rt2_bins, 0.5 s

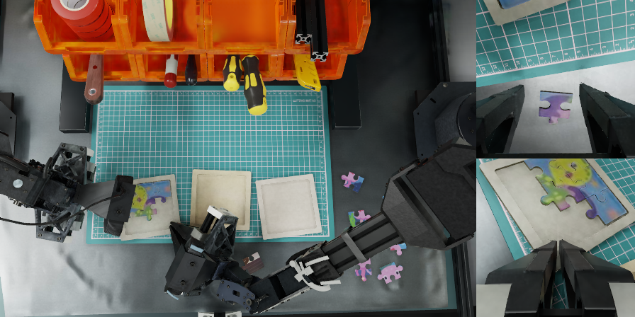R -164 76 18, 52 67 -53, 85 -46 26, 0. L -107 242 35, 1 1 -100, -98 20 -1, 41. Camera -186 -10 790, 19 -3 -98, -2 -100 3

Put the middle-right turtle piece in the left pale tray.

0 128 128 128 128 128 128 255 132 145 122 127 130 116 68
